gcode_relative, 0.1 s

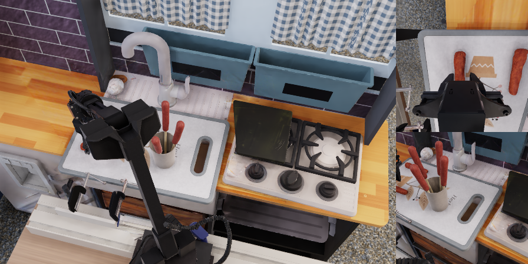R 240 236 36, 1 1 -100, 100 0 1, 30. Camera -223 -94 878, 54 11 -84, 22 -98 1

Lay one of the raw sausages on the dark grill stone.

G91 G1 X-1.0 Y0.8 Z-3.9 A0.1 B0.2 C0.0 S30.6
